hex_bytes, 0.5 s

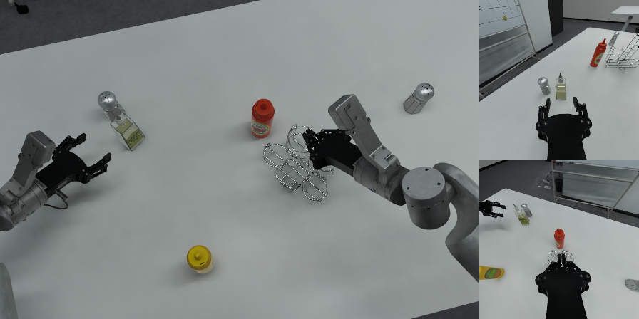R 131 843 297, -57 58 59, 72 1 69, 3. L -294 912 293, 53 47 71, 80 1 -60, 61. Camera 1030, 0 96 29, 100 0 0

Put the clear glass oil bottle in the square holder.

89351F8BEB1B8165DBFFF80B7DC98471B7F985E262
